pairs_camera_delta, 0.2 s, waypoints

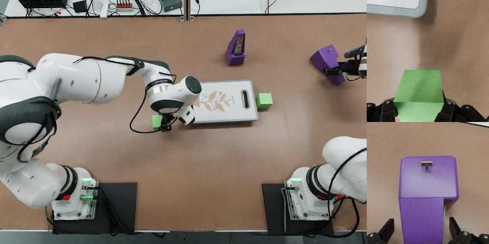R 786 -293 1165, -27 -24 93, 90 -41 15, 89. L -109 2 1016, -40 37 84, 13 93 -35, 59. Camera 1041, -2 -35 -94

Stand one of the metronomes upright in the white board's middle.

R: position x=+2 y=-4 z=+9 rotation rx=+0.3 ry=+0.7 rz=+0.4 grip=-4 | L: position x=+23 y=-48 z=+19 rotation rx=+0.0 ry=+0.3 rz=+2.0 grip=-41
